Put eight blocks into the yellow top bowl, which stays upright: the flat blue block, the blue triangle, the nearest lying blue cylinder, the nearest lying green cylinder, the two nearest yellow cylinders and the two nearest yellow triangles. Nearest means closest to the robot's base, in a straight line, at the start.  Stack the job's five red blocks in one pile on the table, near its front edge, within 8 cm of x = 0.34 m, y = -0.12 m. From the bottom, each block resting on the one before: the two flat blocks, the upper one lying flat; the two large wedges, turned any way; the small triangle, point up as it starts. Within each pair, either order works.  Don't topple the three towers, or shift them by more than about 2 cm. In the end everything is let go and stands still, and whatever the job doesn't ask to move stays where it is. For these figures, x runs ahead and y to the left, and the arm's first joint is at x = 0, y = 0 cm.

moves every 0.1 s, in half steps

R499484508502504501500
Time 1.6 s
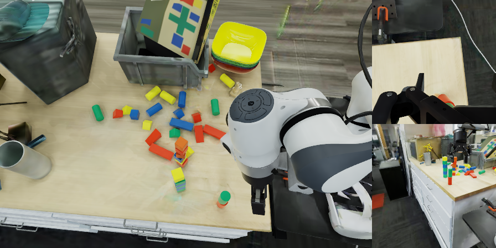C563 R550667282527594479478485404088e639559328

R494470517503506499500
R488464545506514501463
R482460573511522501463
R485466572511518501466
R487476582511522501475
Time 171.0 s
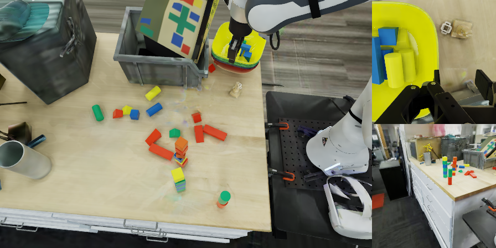C563 R542671402498600497460496408051e632559339

R493506404505504498500
R496504421507504499500
R494504421506504501500
R493506418506504501500
R491506408506504501500
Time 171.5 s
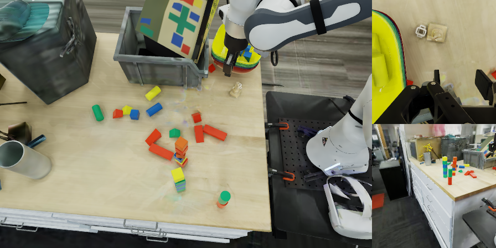C563 R538672390499600497459497409051e634558337

R495504423506504501500
R494506421506504501500
R493506418504506502500
R489510407504506502500
R495508423504506502500
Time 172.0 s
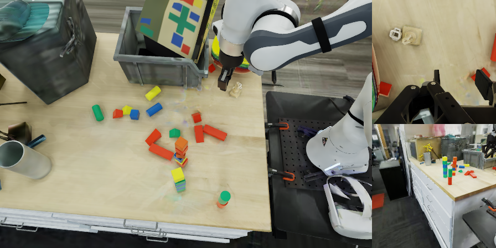C563 R533674374500600498459499409051e634558334

R493512418503506503500
R492516415503506503500
R489520407501506503500
R495516425
R494526427
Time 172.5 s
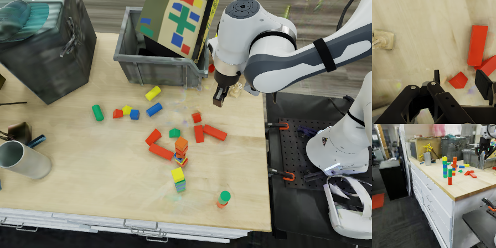C563 R529676360500600499458499409051e633558333

R491538428502506501500
R488550424502506501500
R493544438
R496548450
R500546462
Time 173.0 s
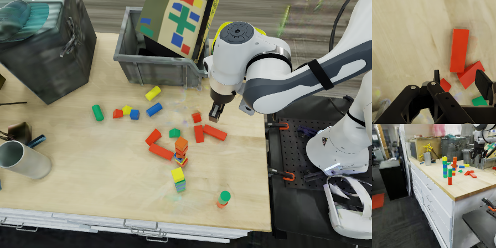C563 R526682350499600499458499409051e630558332

R501546470
R503544470
R504536473
R505530478
R507526484
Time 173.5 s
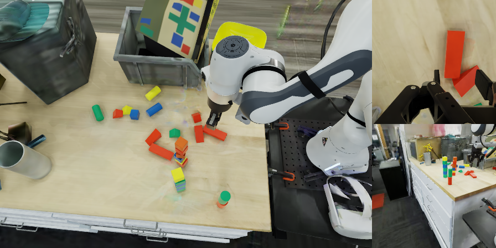C563 R525689347499600499457499410051e624559333

R509524484
R509524484
R509526484
R509524484
R510518487
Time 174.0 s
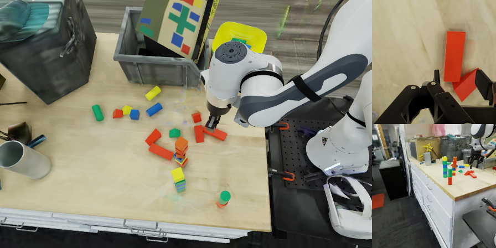C563 R525693347499600499457499410051e621559333

R510512487
R510508487
R510504487
R510504487
R510504487
R510504487
R510504487
R510504487
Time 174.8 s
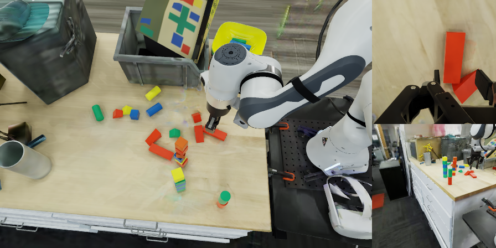C563 R525694346499600499457499410051e621559334

R511502490
R510500493
R507498499
R505496502
R505494502
R504494502
R504494502
R504494502
R504494502
R504494502
R505494502
R505494502
R504494502
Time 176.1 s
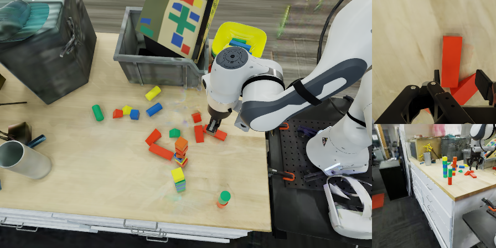C563 R525695345499600499456499410051e621559333

R504494502
R503496503
R503496503
R504496502
R503512503
R503528503
R501542503
R498550504
R497548503
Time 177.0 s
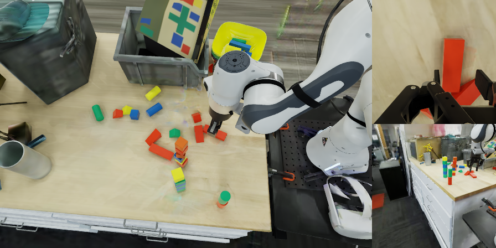C563 R526698345498600499456498410051e619560334

R496544505
R494538504
R496534505
R496530505
R496524505
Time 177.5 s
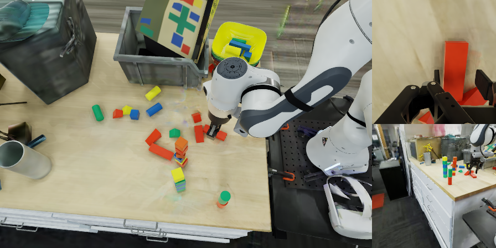C563 R526704345498600499455498411051e614561334

R496524505
R496524505
R496522505
R498518505
R498514505
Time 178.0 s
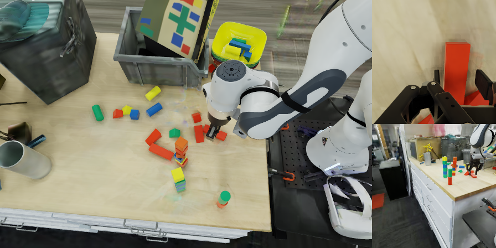C563 R526706345498600499455498411051e612561335

R498510505
R498508505
R498508505
R498508505
R496506505
R496504505
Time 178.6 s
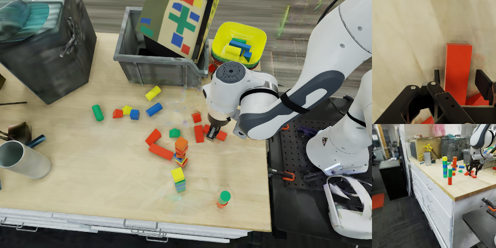C563 R526707345499600499456499410051e611562335

R496500505500498500493
R494498504500498500494
R494498504
R494498504
R494498504
R494498504
R494498504
R494498504
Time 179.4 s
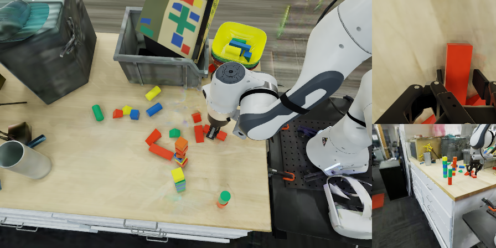C563 R526707345499600500456499410045e611562335

R496498505
hold
R501500503500500500460
R501500503500500500460
R503500503500500500460
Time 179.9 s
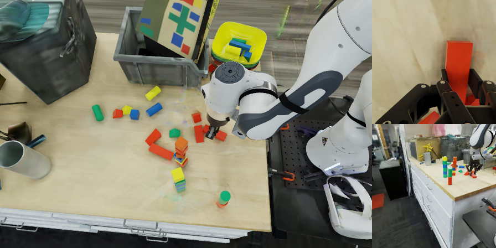C563 R525707345499600500456499410033e611562335

R503500503500500500467
R503500503500500500471
R503500503500500500471
R503500503500500500471
hold
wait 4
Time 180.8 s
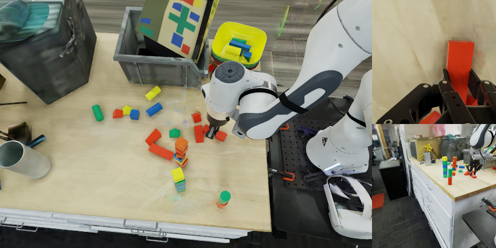C563 R525707345499600500456499410029e611562335

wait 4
R510482498
R519464498
R538438508500490500490
R560414518501480498490
R575414538501472498490
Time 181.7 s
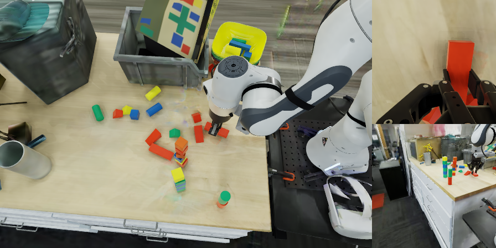C563 R528702347499600500462499408029e617560335

R582424553500468500490
R578442555500468500490
R578470560500466500490
R574490560498466499490
R559498544498474499490
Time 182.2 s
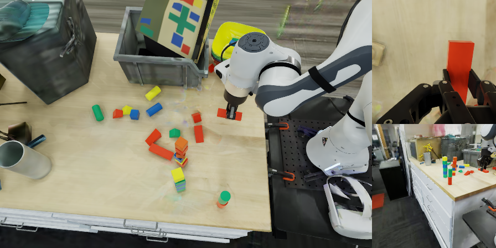C563 R540695359499600500481499402029e631558334

R545516531498478499490
R529526518500482500490
R519532511501484503490
R510536507501490503490
R505536504
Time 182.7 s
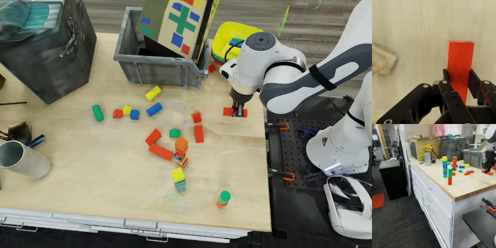C563 R545700363499600499491499400029e630558335

R500532504
R498528504
R497520503
R497518501
R497516501
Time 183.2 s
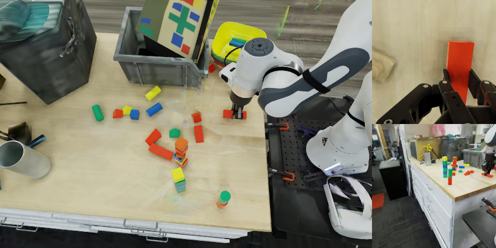C563 R545705363499600500492500400029e626559337

R497518501
R498514499
R498512499
R496508498
R496504498
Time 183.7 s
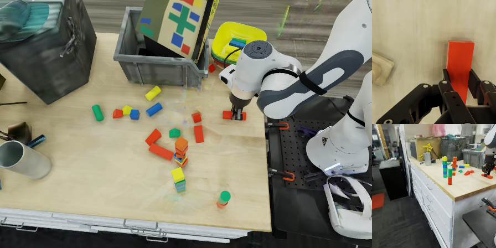C563 R545707363499600500492500400029e624559337

R496502498
R496500498499500502520
R496500498499500502520
R496500498499502502520
R496500498499502502513
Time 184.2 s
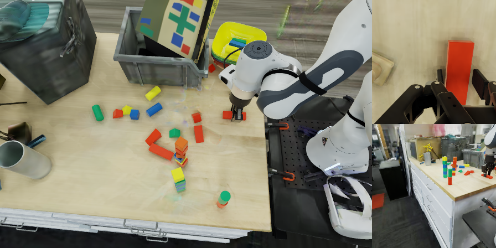C563 R545707363499600500493500400047e623559337

R496500498499502502505
hold
hold
hold
hold
hold
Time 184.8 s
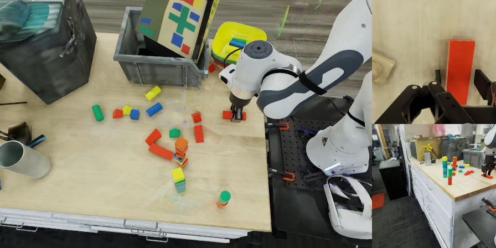C563 R545707364499600500492500400049e623559337

R500502496
R500502496
R501500494
R498500495
R498500495
R498500495
R498500495
R498500495
R500500496
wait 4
R501480498
R500458500
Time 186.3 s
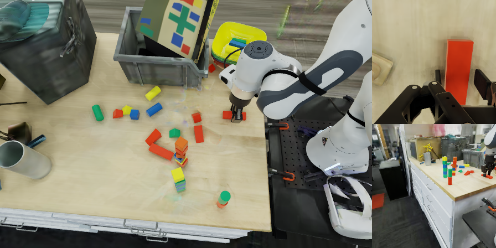C563 R545707363498600500492499400049e624559337

R489426495499502497500
R480398491
R455398484498506495500
R436412477499510493500
R423430471498512490500
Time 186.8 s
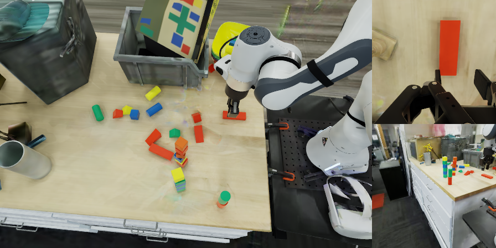C563 R538694362498600498490498401049e630559335

R438456476498510490500
R430474475497510488500
R423486476498512486500
R411490473497514483500
R422494478498512486500
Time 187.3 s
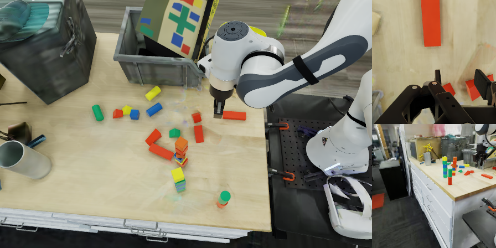C563 R526689357501600497484497401049e623559336

R417496475496512485500
R413496474497514483500
R406492470497516483500
R419494474498512486500
R417494471497512483500
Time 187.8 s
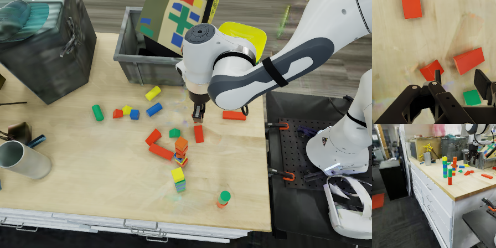C563 R513688353506600495478496403049e611562336

R416494468497514483500
R407492464497516483500
R420494468498514486500
R420494464499514484500
R419494461497514483500
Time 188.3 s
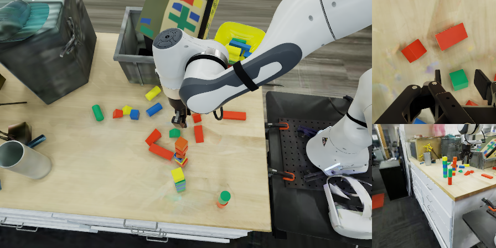C563 R498687347512599493470496405049e597568336

R411490453497516483500
R425490462498514486500
R426492455498514486500
R427492449499514484500
R423490443499514484500
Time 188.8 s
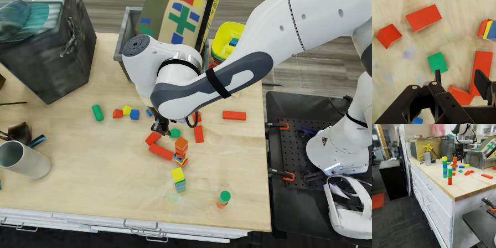C563 R485686339517598490463497407049e586574336

R436492453500512487500
R443504456499510488500
R456512462499510488500
R463516466499510488500
R468514468499508488500
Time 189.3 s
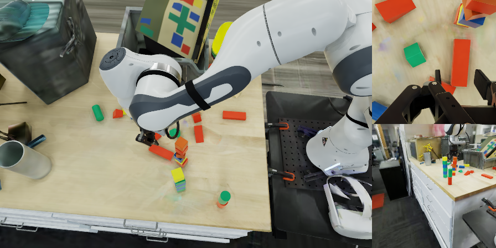C563 R477689331520597489459498409049e577582334

R476508476500506491500
R484508482500506491500
R492508488499506493500
R498508490499506493500
R500508491499506493500
